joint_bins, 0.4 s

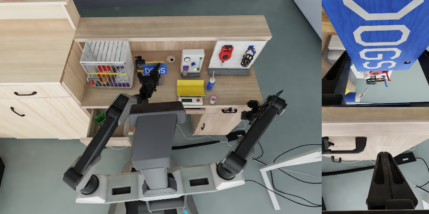R joints -45 155 -50 -61 32 -27, 336 -585 -41, 71 -7 -70, -9 -100 0, 0. L joints -37 164 -113 -53 11 -86, 565 -59 171, 90 -43 -6, 7 -1 100, 80. Camera -109 -16 997, 46 -3 -89, -10 -100 -2

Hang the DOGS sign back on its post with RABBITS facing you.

128 128 128 128 128 128 0 125 119 153 112 131 128 94
